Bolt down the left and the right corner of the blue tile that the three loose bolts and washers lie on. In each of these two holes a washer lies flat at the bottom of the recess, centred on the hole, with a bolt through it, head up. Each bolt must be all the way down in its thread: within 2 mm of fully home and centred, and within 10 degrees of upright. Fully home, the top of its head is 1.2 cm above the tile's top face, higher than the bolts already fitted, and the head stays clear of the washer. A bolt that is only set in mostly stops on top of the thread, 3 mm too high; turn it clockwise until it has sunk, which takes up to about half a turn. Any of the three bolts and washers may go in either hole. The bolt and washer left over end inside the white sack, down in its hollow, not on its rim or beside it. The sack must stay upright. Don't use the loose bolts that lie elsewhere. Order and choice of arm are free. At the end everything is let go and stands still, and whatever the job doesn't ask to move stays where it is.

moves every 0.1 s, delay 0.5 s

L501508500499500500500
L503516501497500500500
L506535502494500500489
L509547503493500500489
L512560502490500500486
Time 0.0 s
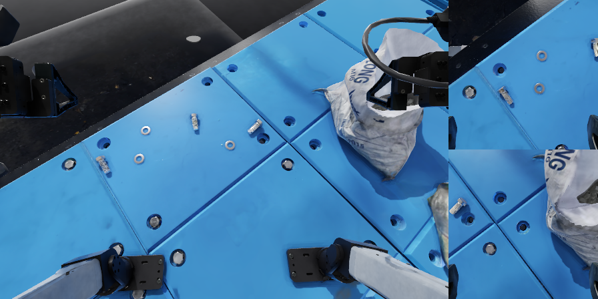C566 R570570305495589545600504503098 L425568303498589545600500504098

L512562501489500500491
L512563501489499500487
L512565503489499500491
L513568503487499500487
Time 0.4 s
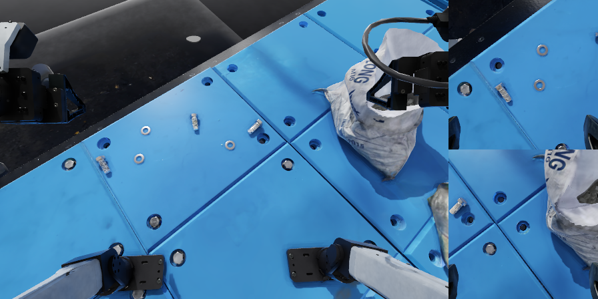C566 R570570305495589545600504503098 L426580304499592539600499504088

L513569502487499500491
L512562502488499500488
L511556501489499500492
L510539501491500501492
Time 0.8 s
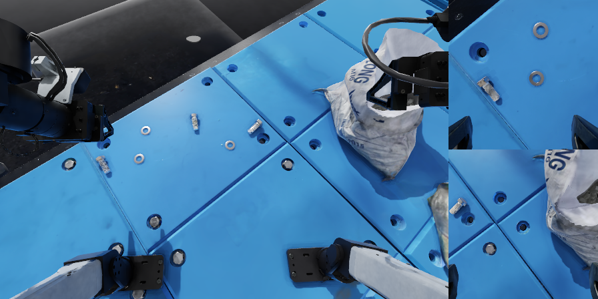C566 R570570305495589545600504503098 L430602305500596527600499503071

L509526501492500501495
L506512502496500501500
L503504504
L501499505
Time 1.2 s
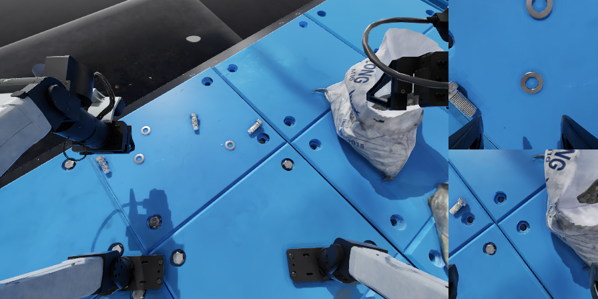C566 R570570305495589545600504503098 L434624306501599512600499503055

L501499506
L502499506
L502499506
L501498505
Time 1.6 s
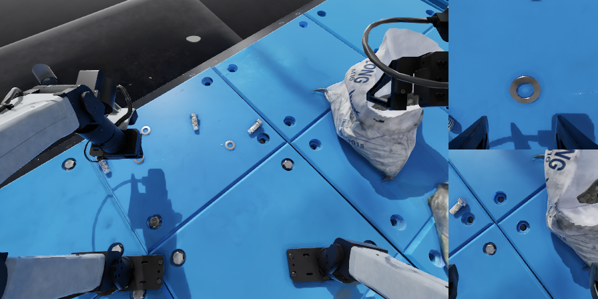C566 R570570305495589545600504503098 L435631304501600504600499503050

L500498504
L500498504
L500498504
L500498503
L500498503
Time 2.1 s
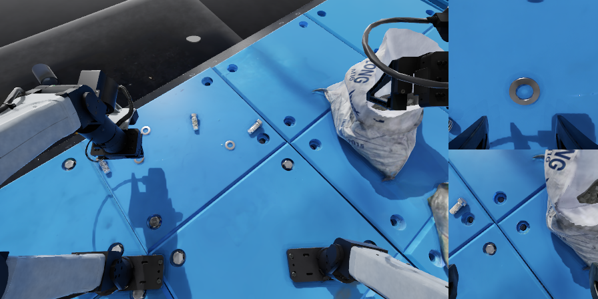C566 R570570305495589545600504503098 L436631305500600504600500503050

L500498502
hold
hold
hold
hold
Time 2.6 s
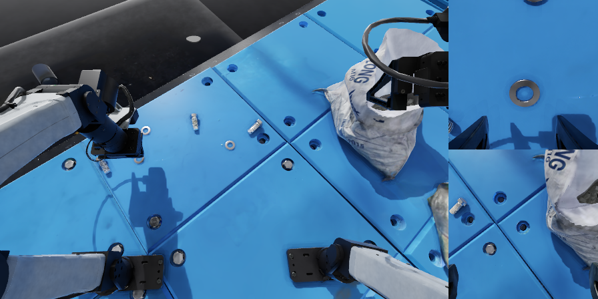C566 R570570305495589545600504503098 L436631305500600505600500503050

L501508501
L501515501
L502517498
L501520491496500499500
L501521488496500499500
L501521487495500499500
